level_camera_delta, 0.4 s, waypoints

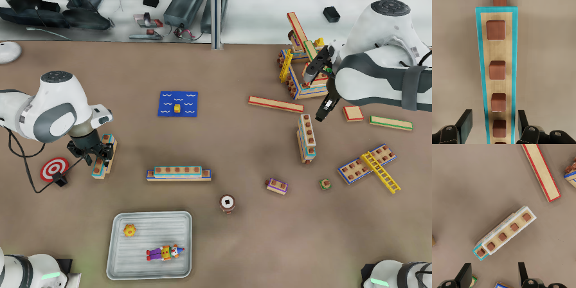R 336 681 459, 0 100 0, 61 0 79, 55. L -400 844 357, -3 97 -24, 100 2 -6, 54. Camera 904, 0 89 45, 100 -1 0

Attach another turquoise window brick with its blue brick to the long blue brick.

R500500500500500500501 L506516499498499498499
